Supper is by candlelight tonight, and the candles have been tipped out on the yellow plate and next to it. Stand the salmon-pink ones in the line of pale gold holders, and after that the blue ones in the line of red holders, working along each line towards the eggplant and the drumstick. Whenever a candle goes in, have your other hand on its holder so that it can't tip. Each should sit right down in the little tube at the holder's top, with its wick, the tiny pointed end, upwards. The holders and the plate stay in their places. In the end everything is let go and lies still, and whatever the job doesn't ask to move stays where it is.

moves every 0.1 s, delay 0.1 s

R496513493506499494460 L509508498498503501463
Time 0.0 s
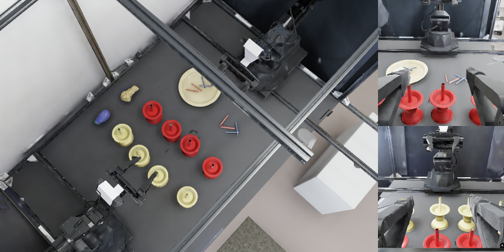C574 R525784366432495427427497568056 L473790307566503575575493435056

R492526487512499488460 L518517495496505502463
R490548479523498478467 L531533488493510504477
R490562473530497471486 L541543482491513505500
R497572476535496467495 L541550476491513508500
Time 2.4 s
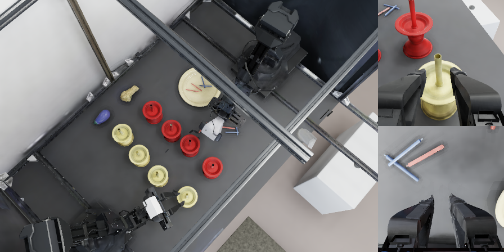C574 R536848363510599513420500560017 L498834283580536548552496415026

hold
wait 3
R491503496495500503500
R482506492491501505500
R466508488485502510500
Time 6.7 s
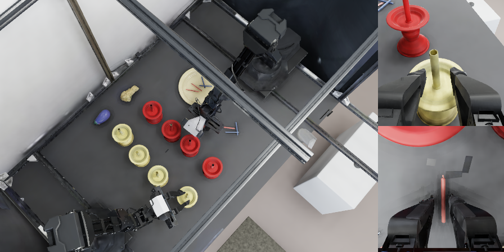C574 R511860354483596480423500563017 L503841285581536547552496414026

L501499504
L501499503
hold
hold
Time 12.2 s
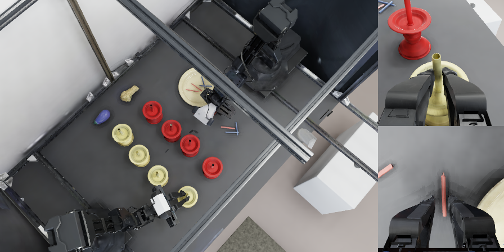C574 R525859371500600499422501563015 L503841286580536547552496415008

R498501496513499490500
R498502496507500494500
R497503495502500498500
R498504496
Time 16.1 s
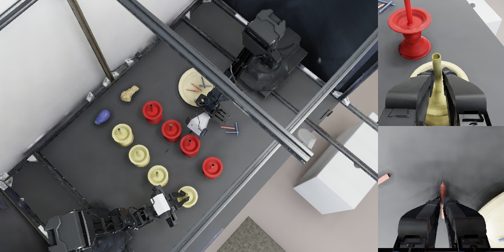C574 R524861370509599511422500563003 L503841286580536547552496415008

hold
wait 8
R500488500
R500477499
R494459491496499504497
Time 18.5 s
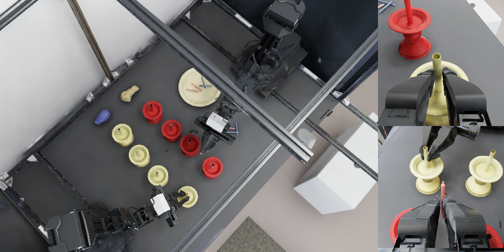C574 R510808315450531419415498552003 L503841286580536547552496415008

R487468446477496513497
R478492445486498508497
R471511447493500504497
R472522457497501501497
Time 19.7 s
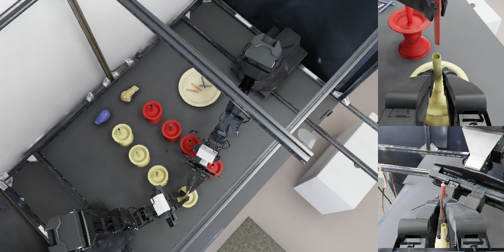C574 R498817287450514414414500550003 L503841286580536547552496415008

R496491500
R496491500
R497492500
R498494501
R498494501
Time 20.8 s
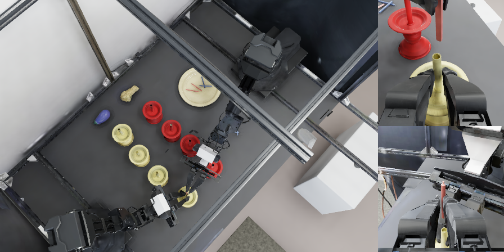C574 R498815287450512414414499550003 L503841286580536547552496415008

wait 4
R500505501
R501508502501500499497
R502510502
R502513502503500499497
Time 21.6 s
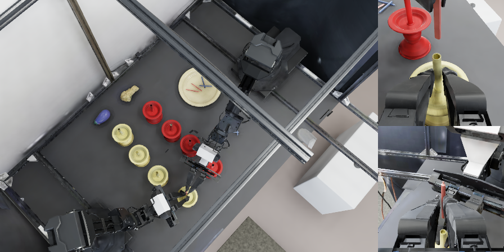C574 R498814287450512414414499551003 L503841286580536547552496415008

R502516502503500498497
R502519502504500498497
R502521502504500498497
R502521502504500498497
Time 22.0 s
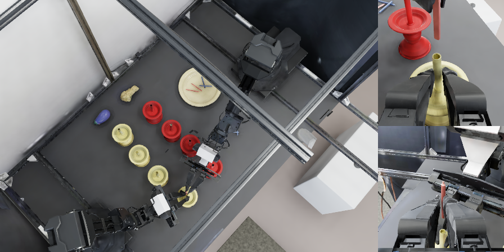C574 R498815287450512415414499551003 L503841286580536547552496415008

R502520501503500498497
R503519501503499498497
R503517501503499498497
R502516502503500498497
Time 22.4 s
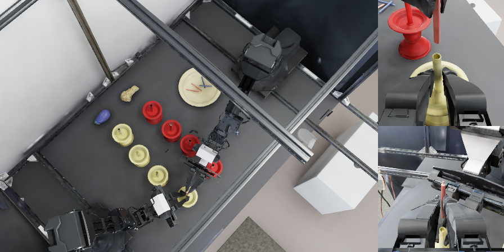C574 R498816287450513414414498550003 L503841286580536547552496415008

R502516502503500498497
R502513501
R502509501
R501504500
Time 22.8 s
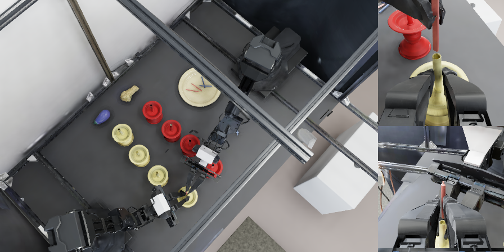C574 R498819288450515415414499551003 L503841286580536547552496415008

R501502500
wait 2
R500501500
R499503499499500501497
R499504499
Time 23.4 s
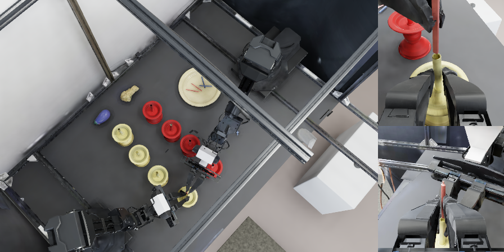C574 R498820288450516415414499550003 L503841286580536547552496415008

R499503499
R500503500
R500504500
R500502500
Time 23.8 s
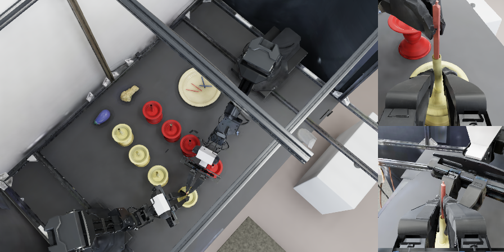C574 R498822288450515415414499550003 L503841286580536547552496415008

hold
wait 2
R500501500500500500497
R500503500
R500503500501500499514
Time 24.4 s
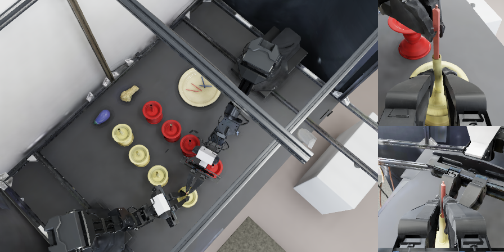C574 R498822288450515415414499550005 L503841286580536547552496415008

R500501500501500500513
R500501500501500500509
hold
hold
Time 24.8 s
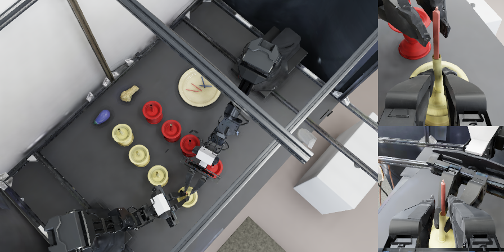C574 R498823288450516415414499550015 L503841286580536547552496415008

hold
R505490509 L500500500500500500518
R510481519 L500500499500500500518
R521467536 L494497497500500500514
R529458548 L489493494
R536472555507497505500 L478489490501499500500
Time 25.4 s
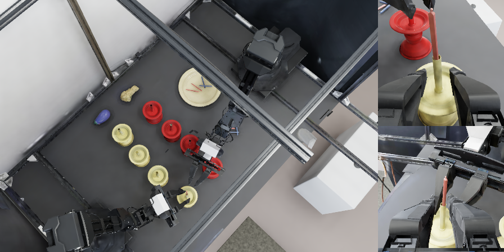C574 R504816298450517415414499550015 L502839286580535548553495415025

R540489557517494509500 L470488488
R539516549530488514494 L463492498499496501500
R537533538539483517494 L460495511498493500500
R533542532543479518500 L456499523499488501500
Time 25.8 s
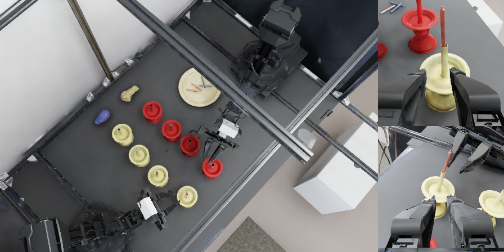C574 R517818316456537418411470534009 L490835285579534552556495417025

R531543529543477518500 L455502527499486501500
R526541530543474517500 L456505526499486502500
R524539531542472516500 L455507525500485502500
R522534534541470513500 L469510521500489503500
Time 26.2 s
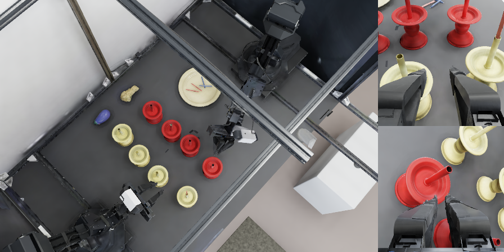C574 R528835328470573438422444472009 L473834298567534567572496431025

R521530536539470510500 L482511518499492502500
R519523539538469508500 L495510512499496502500
R518517540537467508500 L502509508
R516513542537465505500 L505506504
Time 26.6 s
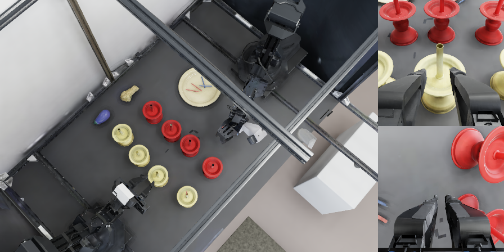C574 R534844342479591465445460427009 L470837302562535570576496435025

R515510544537464503500 L505502504
R512508540532468501500 L504501502
R511507535527473499500 L503501501
R506511521517484499500 L504500501
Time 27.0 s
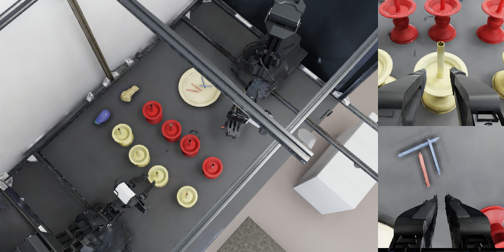C574 R538847358486599498484496401009 L470838303562535570576496435025

R503516509508494499500 L503500501
R502514502503498499500 L503500501
R502511502
R502507503
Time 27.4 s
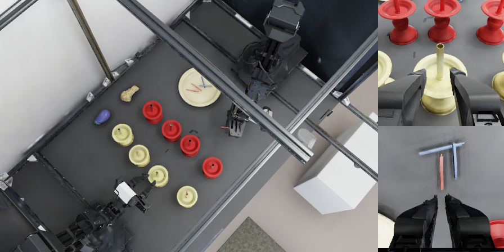C574 R538849359486599501488499401009 L471838303562535570576496435025

R502506504
R502505504
R502504504
R502504504
R502504504
R502504503
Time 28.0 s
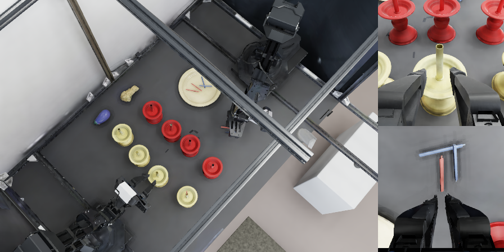C574 R538850359486599501488500401009 L471838303562536570576496435025

R501502502
hold
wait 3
R503505499 L501501501
R505510499 L503503503
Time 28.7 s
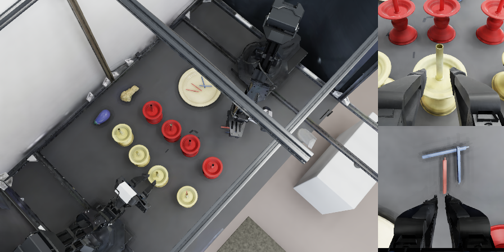C574 R539851360487599503489501401009 L471838303562536570576496435025

R506514499 L507503506
R506515498 L509503507
R505514499 L509503507500501499500
R503513499 L510503507
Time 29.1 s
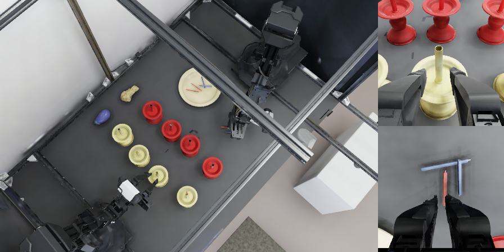C574 R541856359487599503489501401009 L474840305562536569575497434025

R501511500 L507502506
R500510500 L505501506
R500509500 L504499504
R500507500 L502500503
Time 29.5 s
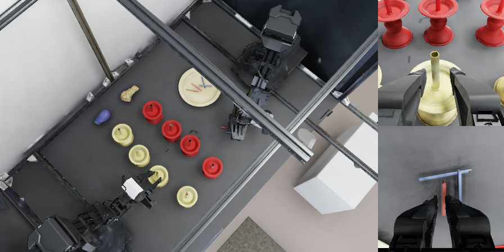C574 R541859359487599503489501401009 L476841307563536569575497433025

R500505500 L501499502
R500503500 L500499501
hold
hold
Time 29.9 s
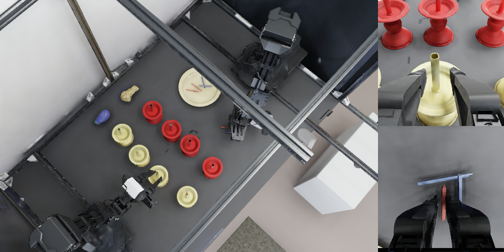C574 R541861359487599503489501401009 L476841307563536569575497434025

hold
hold
hold
R500500501500501500491 L500500500500500500474
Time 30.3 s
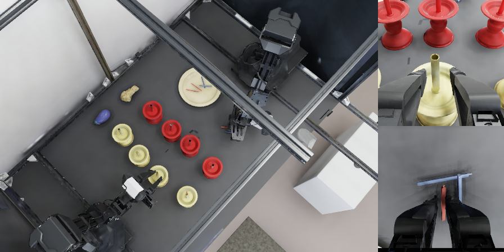C574 R541861359487599502488501401006 L476841307563536569575496434019

R500500501500501500492 L500500500500501500474
L500500500500501500488
L499500501500500500492
L499500501500499500492
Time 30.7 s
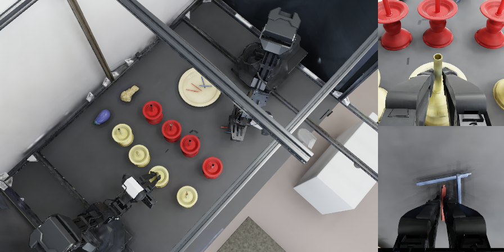C574 R541861359486599502488501401003 L477841307563536569574496433008

L499500500500500500492
hold
hold
hold
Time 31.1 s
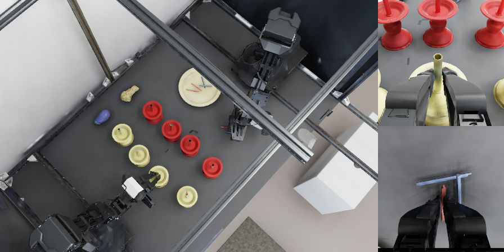C574 R541861359486599502488501401003 L477841307563536569574496433008

hold
R499489499
R498477498
R495458491494506502497
R491444482487512502497
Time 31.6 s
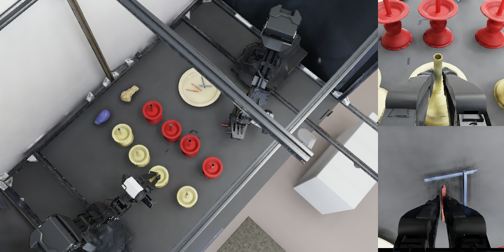C574 R541855360487599504486502401003 L476841307563536569574496433008

R483448469476524502497
R476457462467534502497
R469464459462539500497
R467464459460539499497
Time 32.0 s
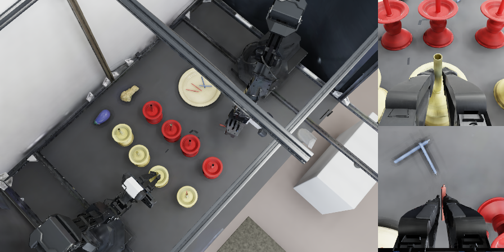C574 R535841348480595474446468422003 L476841307563536569574496433008

R464462462459539498497
R464461466458537496497
R463458472458535494497
R462455477457535493497
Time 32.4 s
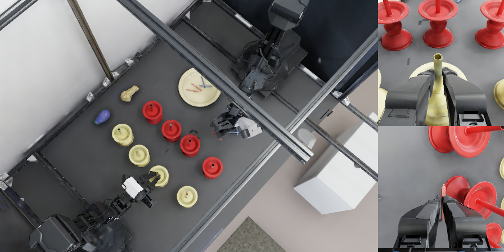C574 R523829337466576444418447478003 L476841307563535569574496433008

R460451481456533492497
R459448483454531492497
R455443486452529491497
R452441489451527490497
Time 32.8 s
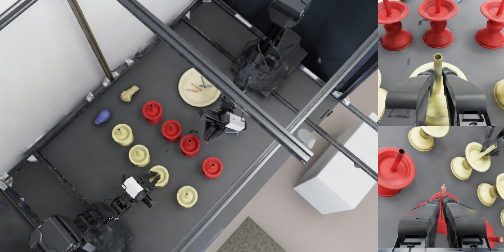C574 R509813331448546428415464539003 L476841307563535569574496433008

R447445485453522492497
R441449480455519494497
R441470468467512497497
R444491460480507500497
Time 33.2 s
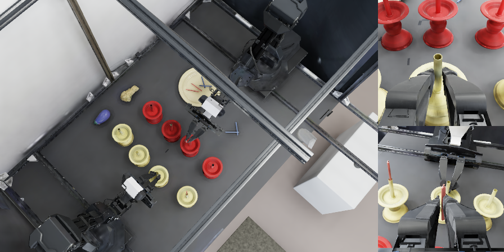C574 R493803326436519426424494565003 L476841307563535569574496433008

R450511456490503502497
R454521456494501502497
R462520463496501503497
R468517469496501503497
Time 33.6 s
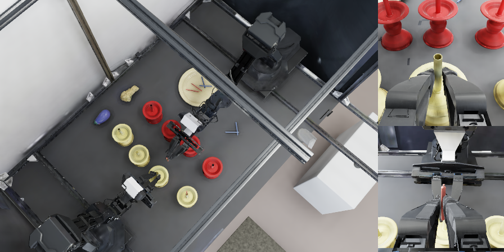C574 R478814312434516426425499566003 L476841307563535569574496433008

R477508478496501503497
R484500485497500503497
R489492490497500504497
R492488493497500504497
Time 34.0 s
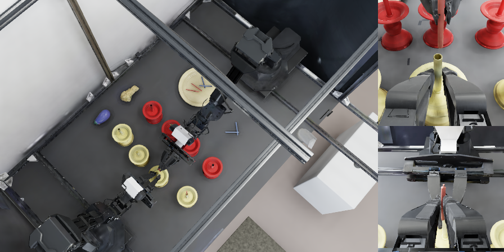C574 R473821307434517427425499567003 L476841307563535569574496433008

R493485495496500504497
R494484496496500503497
R494483497497501503497
R494484497497501503497
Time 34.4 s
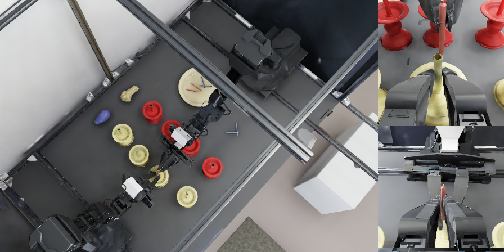C574 R473821306434516427425499567003 L476841307563536569574496433008

R495484497497500503497
R495485498497500503497
R495488500498501503497
R498493500
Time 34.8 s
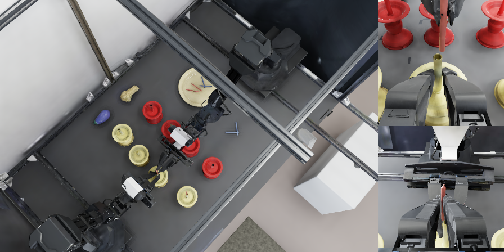C574 R472818306434513426426499567003 L476841307563536569575496434008

R500496500
R501497500
R501498500
R501498500
R501498500
R501498500
hold
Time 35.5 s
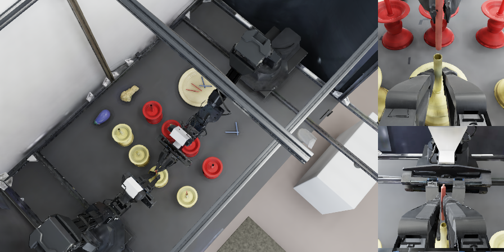C574 R472817306433513427426498567003 L476841307563536569575496434008

hold
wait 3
R500503500501500499497
R501506500
R501508500502500498497
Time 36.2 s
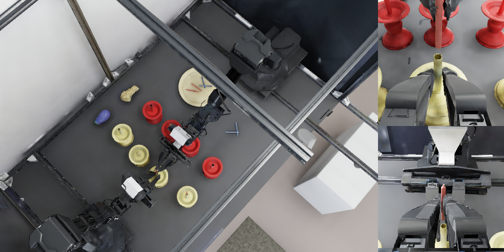C574 R472817306433513427426498567003 L476841307563536569575496434008

R501509500
R500508500
R500507500
R500508500
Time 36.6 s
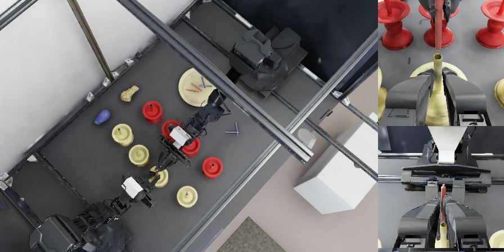C574 R472818306433514427426498567003 L476841307563536569575496434008

R500507500
R500508500
R500506500
R500506500
R500505500
R500504500
R500502500
R501502500
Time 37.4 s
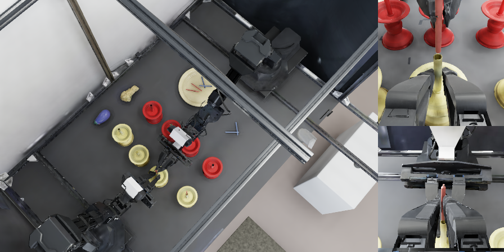C574 R472819306433515427426498567003 L476841307563536569575496434008

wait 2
R501502500
R501503500501500499497
R500504500
R501505500
R500505500
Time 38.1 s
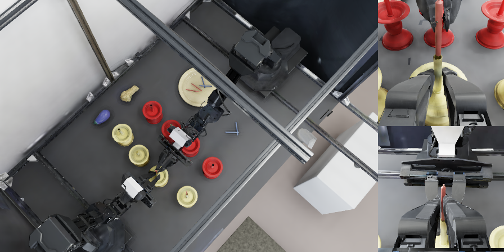C574 R472820306433516427426498567003 L476841307563536569575496434008

R500506500
R500505500
R500503500
hold
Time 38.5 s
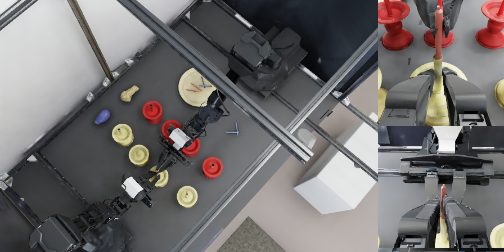C574 R471822306433516427426498567003 L476841307563535569575496434008

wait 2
R501501500
R501503500501500499497
R501503500501500499514
R501503500501500499513
R500502500500500499510
hold
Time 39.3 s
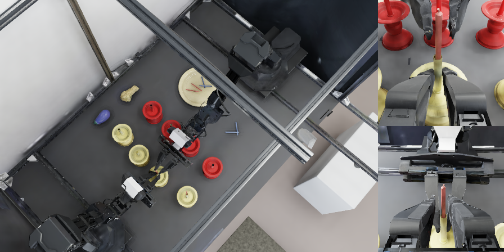C574 R472822306433516427426498567015 L476841307563535569575496434008

hold
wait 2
R506489507 L500500500500499500518
R512477513 L500500501500500500518
R523457526 L496496496500500500514
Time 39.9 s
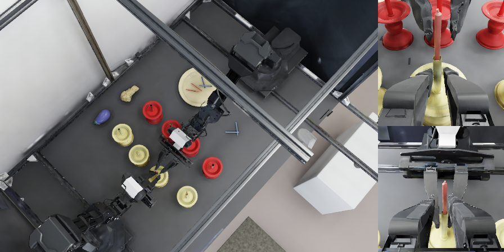C574 R473821307434518427426499567015 L476841307563535569575496434024

R532444535 L491493492
R534451548500502498500 L479490487500498501500
R534463556501503495500 L470490482500497501500
R518493563504509484494 L462494500500491501500
